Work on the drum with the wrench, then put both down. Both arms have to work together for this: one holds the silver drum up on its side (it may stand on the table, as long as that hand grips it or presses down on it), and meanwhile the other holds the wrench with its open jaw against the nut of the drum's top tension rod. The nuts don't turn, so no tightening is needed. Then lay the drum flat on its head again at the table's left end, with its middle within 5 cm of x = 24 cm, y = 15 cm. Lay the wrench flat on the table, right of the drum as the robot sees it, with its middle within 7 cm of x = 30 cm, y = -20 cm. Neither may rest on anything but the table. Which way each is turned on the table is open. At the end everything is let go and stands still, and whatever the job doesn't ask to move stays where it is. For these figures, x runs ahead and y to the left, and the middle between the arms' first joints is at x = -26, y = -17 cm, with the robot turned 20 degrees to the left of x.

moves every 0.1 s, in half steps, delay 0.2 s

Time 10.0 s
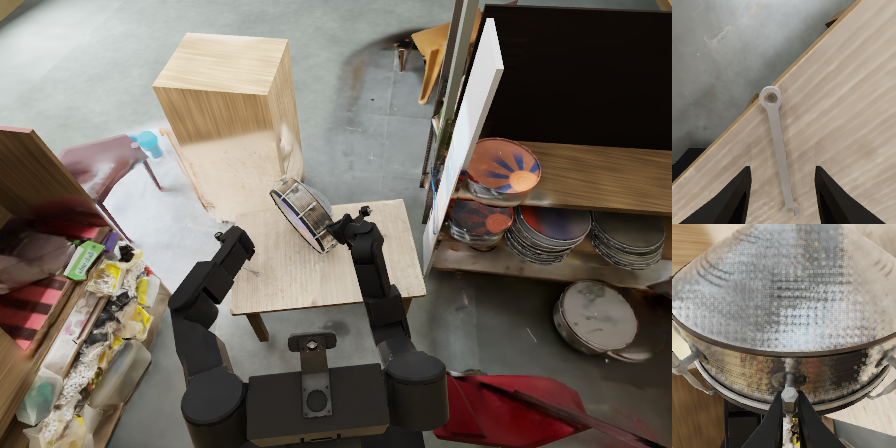C555 R489766426427546550537589472009e542789349 L411819422499600500562500578044e394749356

R529508515493508507492 L511516495
R527508513495508508492 L511518495
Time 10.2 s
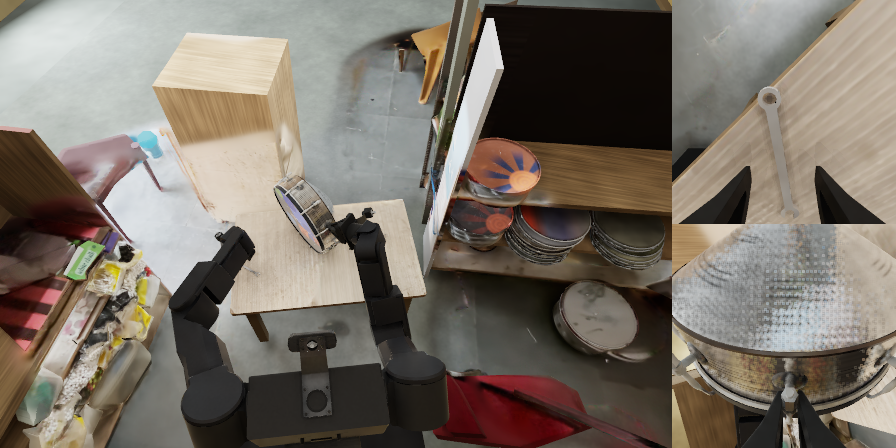C555 R490767427426546550534589469009e542789349 L410819422499600500562500578044e394750356

R527508513495510508492 L513518495
R523508510495508508492 L511518493
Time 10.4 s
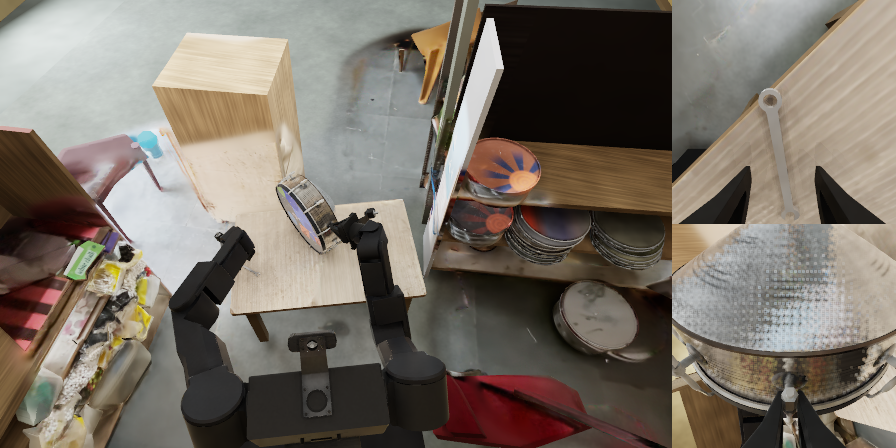C555 R492767427426545550532589468009e542789349 L410819422499600500562500578044e394750356

R517502508498506504492e512500499 L511516495
R513502507e514498499 L511518495
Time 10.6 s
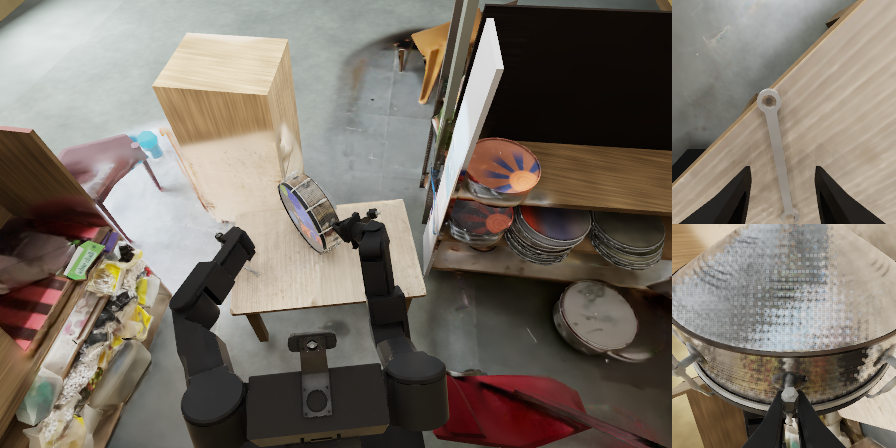C555 R493767428426543551528589465009e542789348 L411820422499600500562500578044e394750356

R512500503 L511518495
R514502503 L511518493
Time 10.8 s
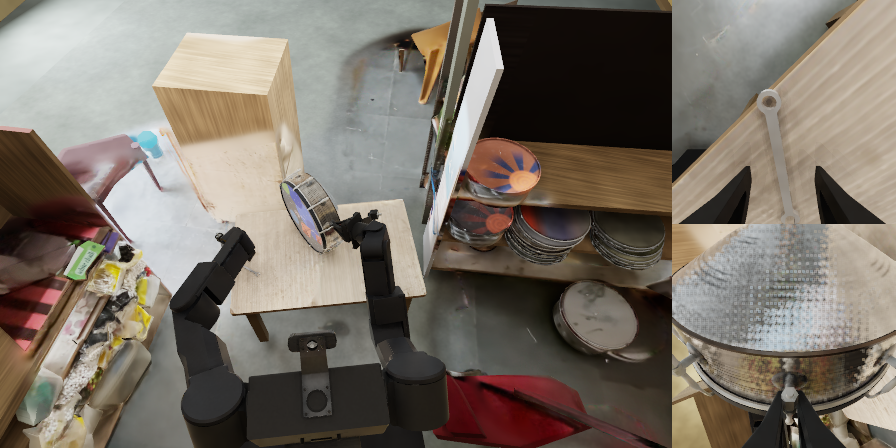C555 R493768429426543552526589464009e542789348 L410820422499600500562500578044e395750356

R512502503 L511518493
R514502503 L511518495
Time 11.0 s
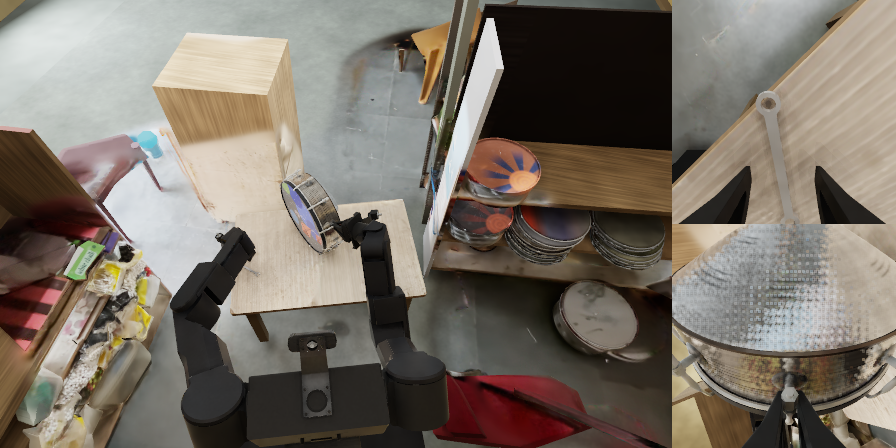C555 R493768429426543552527589464009e542789348 L410821422499600500562500578044e395751355

R512502501 L511516495
R510500503 L513514495
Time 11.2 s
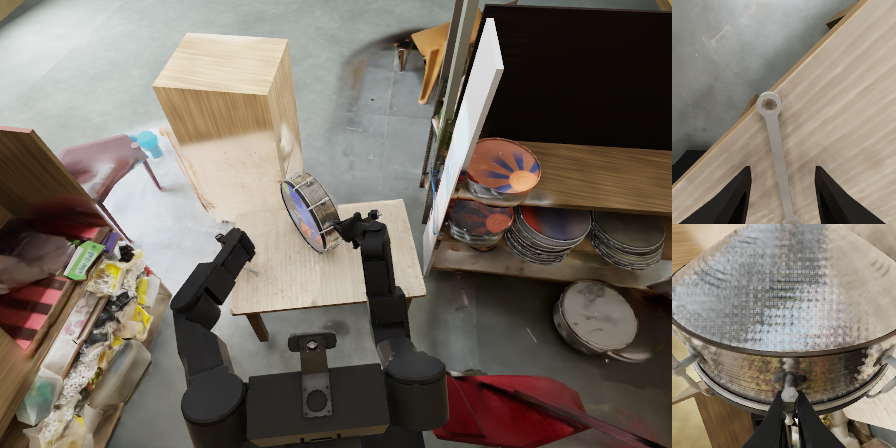C555 R493768428426543551527589464009e542789348 L410821422499600500562500578044e395751356

R508498503 L511512495
R506498503 L513512493
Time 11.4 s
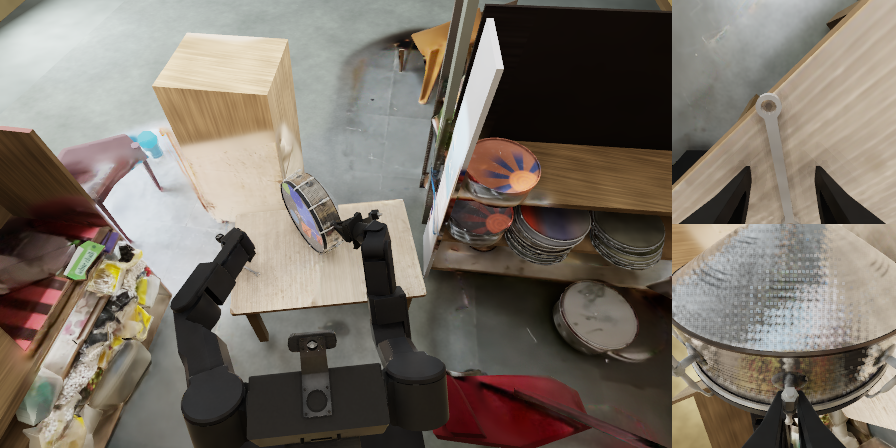C555 R494768428426543551527589464009e543789348 L410821422499600500562500578044e395751356

R506500501 L511512493
R506500501 L509510495
R504498502 L506504499
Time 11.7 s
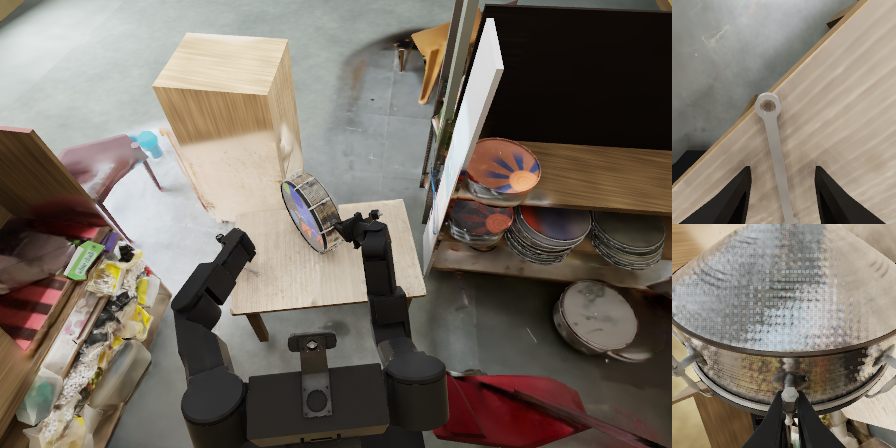C555 R494768429426543551527589464009e543789348 L411822421499600500562501578044e395751356

hold
hold
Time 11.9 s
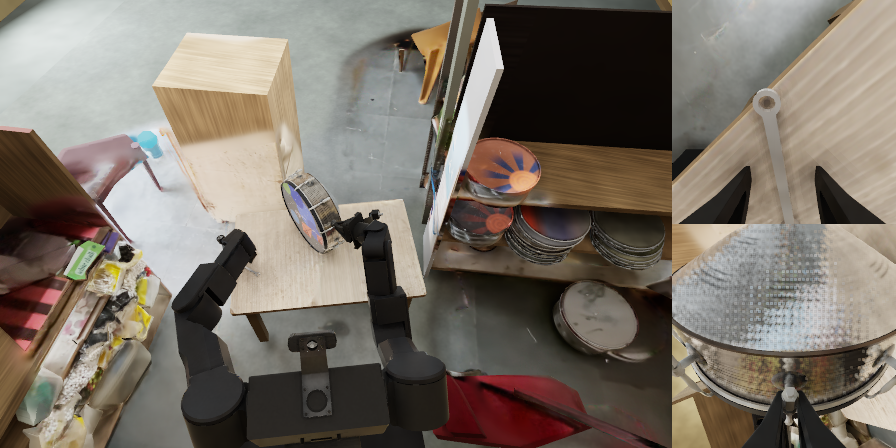C555 R494768429426543552527589464009e543789348 L411823421500600500562500578044e396752356

hold
L502502500500500500460
L502502500500500500460
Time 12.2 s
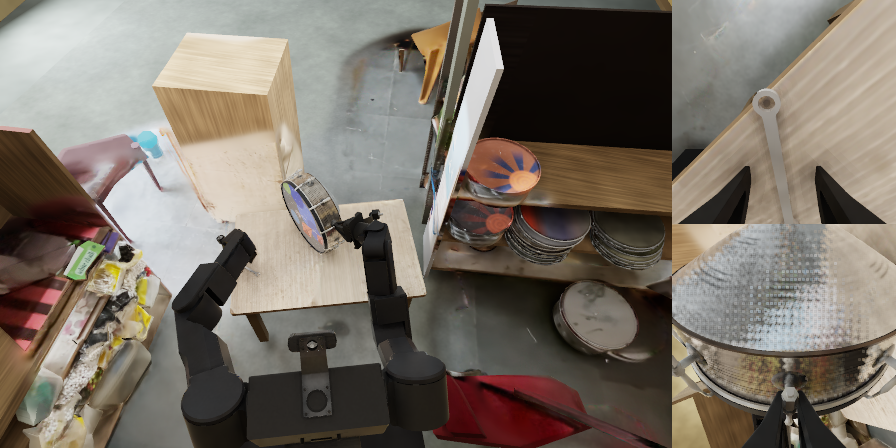C555 R494768429426543552527589464009e543789348 L411822421500600500562500579037e396752356

L504504498498500500471
L500502498500500500492
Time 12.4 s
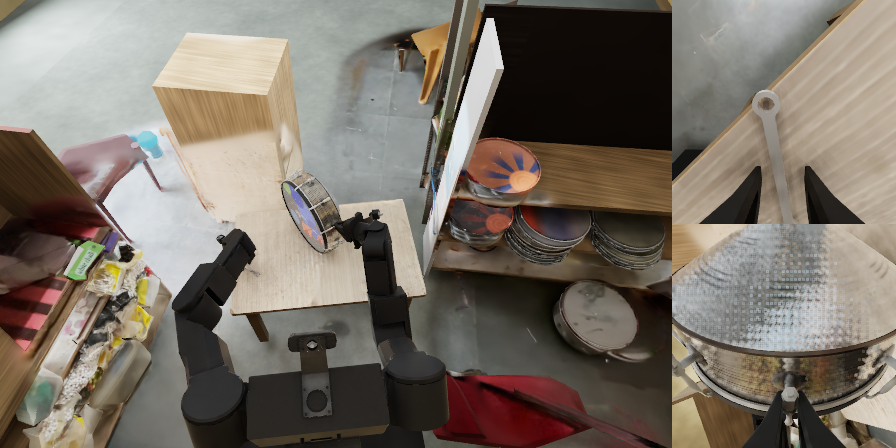C555 R494768429426543552527589464009e543789348 L411823421500600500562500579009e396752356

L498502498500500502494
L500502498500500500494
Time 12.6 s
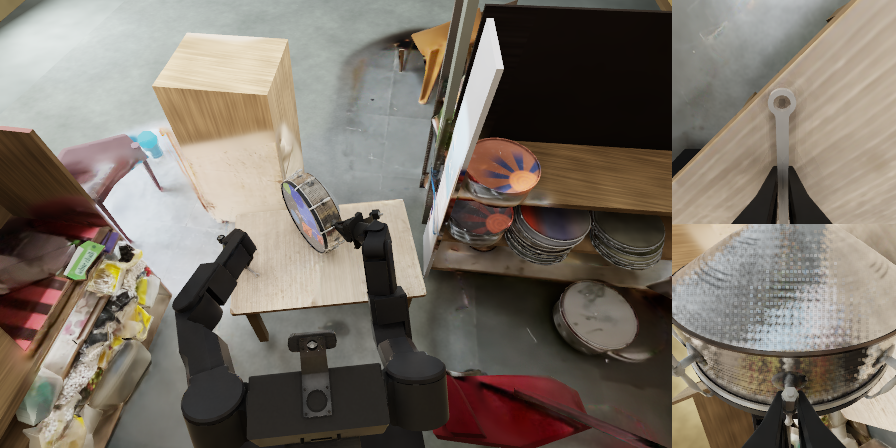C555 R494768429426543552527589464009e543789348 L412823421500600500562500579007e396752356

L500502498500502500494
hold
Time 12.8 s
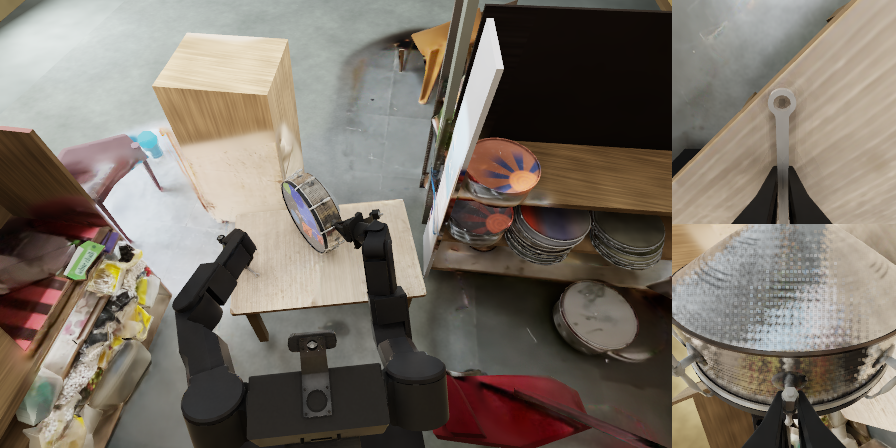C555 R494768429426543552527589464009e543789348 L412823421500600500562500579007e396752356

hold
L500482498504504500494
L500464500506506501494
L506432505518516500494
L505408511528522501494
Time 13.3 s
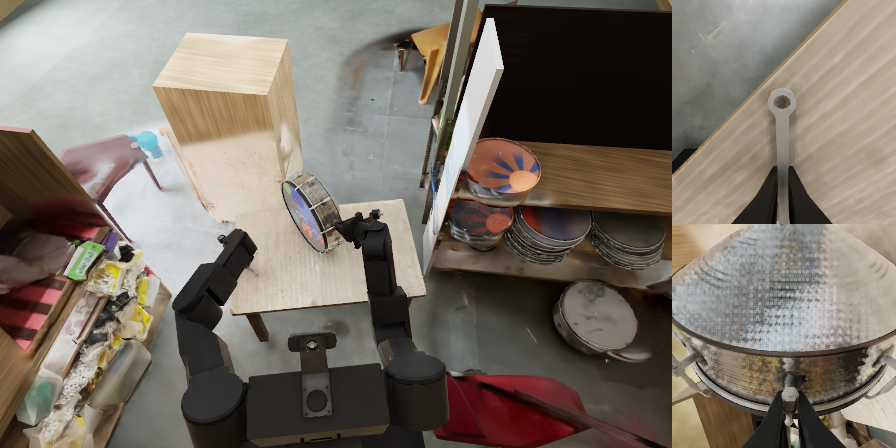C555 R494768429426543552527589464009e543789348 L413820421501600502564498577007e393751354

L521406514534526499494
L532412519534526497494
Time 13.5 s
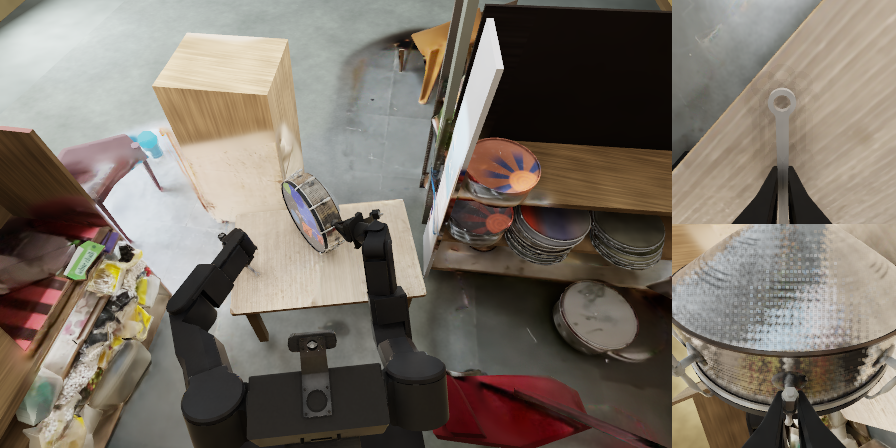C555 R494768429426543552527589464009e543789348 L413815420501600507568494573007e390750352

L541420516533528495494
L531424515534526499494
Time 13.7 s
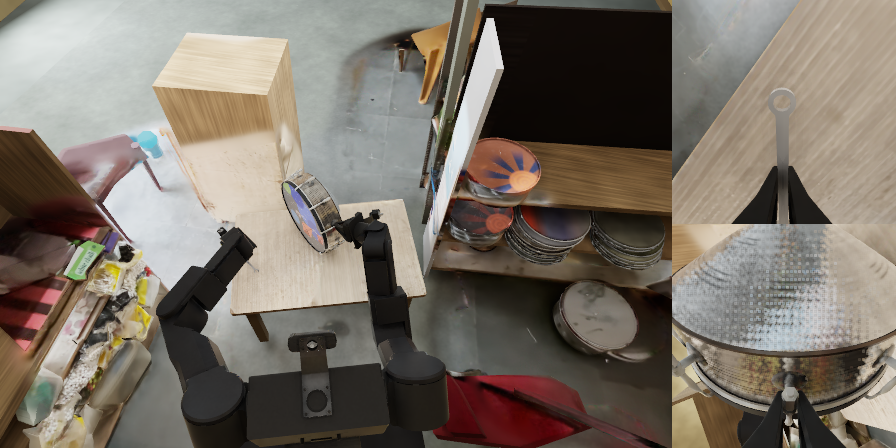C555 R494768429426543552527589464009e543789348 L417807423503598518574486566007e386749350

L525428510534524499494
L529432507532526499494
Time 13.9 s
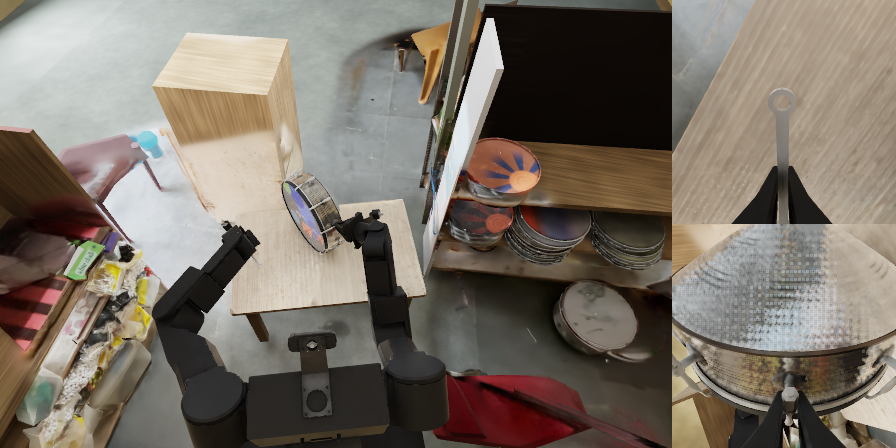C555 R494768429426543552527589464009e543789348 L420800425505595529579478557007e383749348

L529432507530524499494
L527428509532524499494e482510478
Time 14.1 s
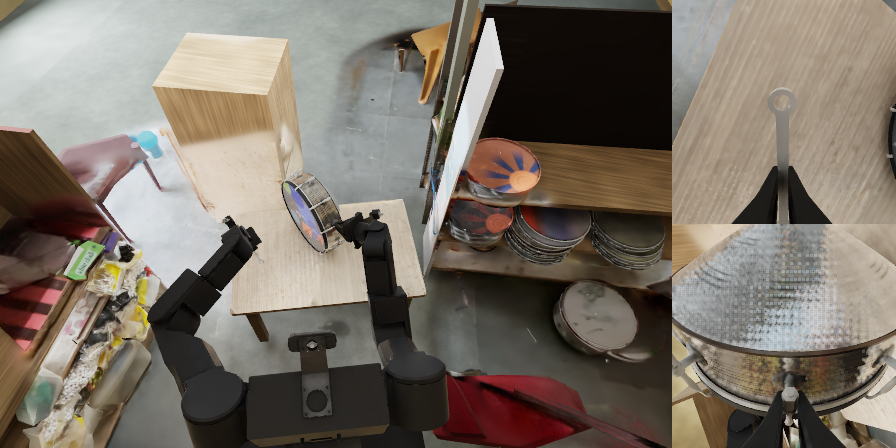C555 R494768429426543552527589464009e543789348 L425793426510591540585471544007e381749346

L525428508532524499494e484512478
L528434503528522497494
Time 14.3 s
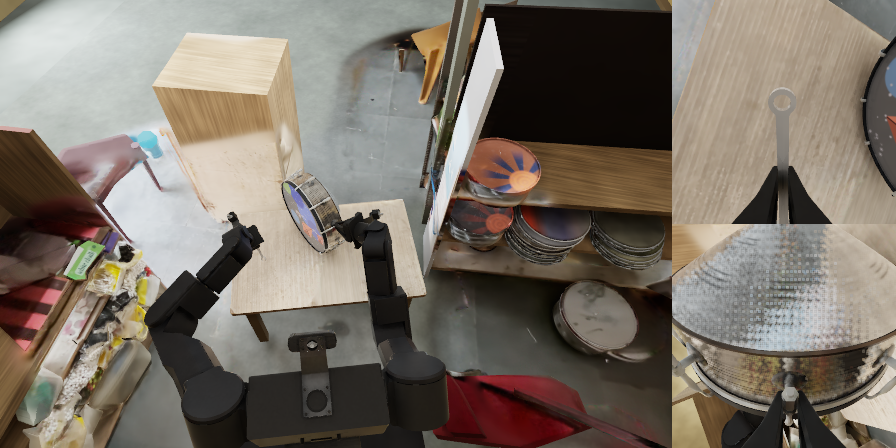C555 R494768429426543552527589464009e543789348 L428786428514586550589467533007e380751344

L526432504530522499494
L525426506532524497494
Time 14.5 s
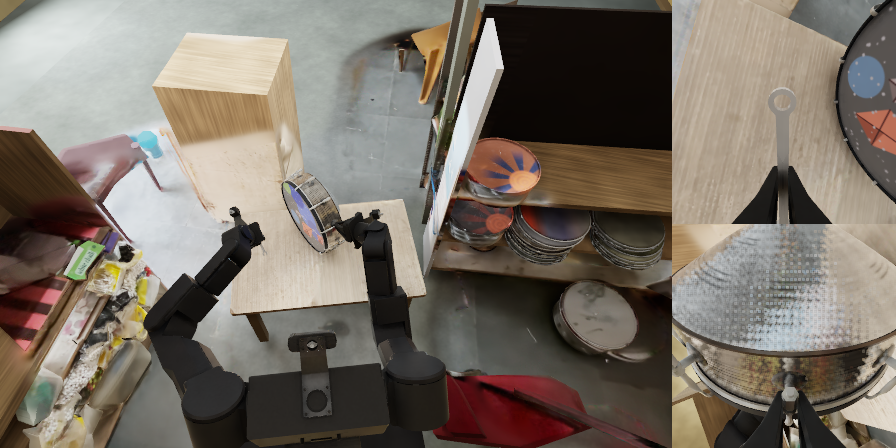C555 R494768429426543552527589464009e543789348 L431783428518582554590464525007e379751344

L524428506532522499494
L522432506530520499494
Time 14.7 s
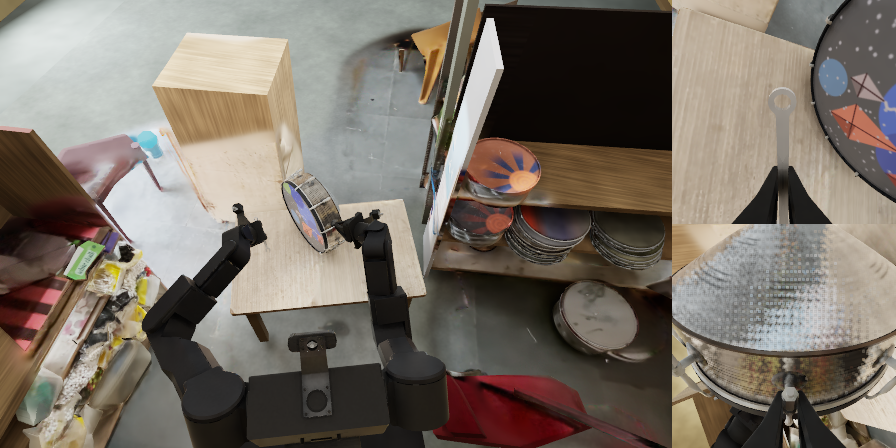C555 R494768429426543552527589464009e543789348 L435776429524575561591461511007e378751342

L524432506530522499494
L520430506530522499494
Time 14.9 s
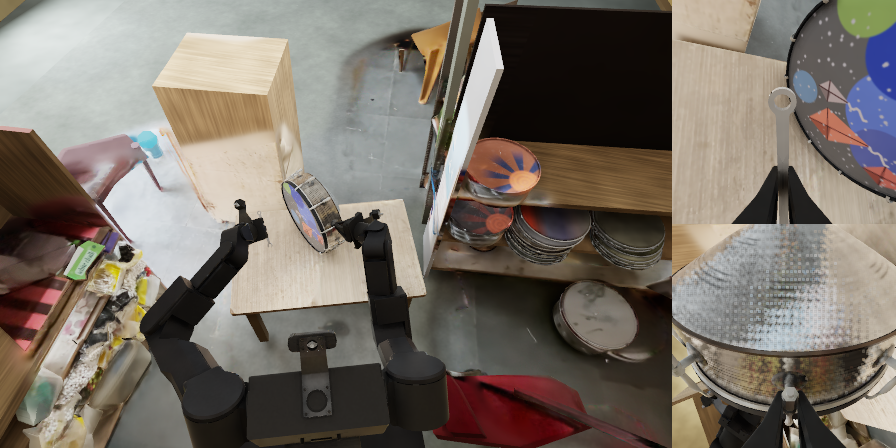C555 R494768429426543552527589464009e543789348 L438770430530568566591460500007e377751342

L517430508530520501495
L519428508532520499494
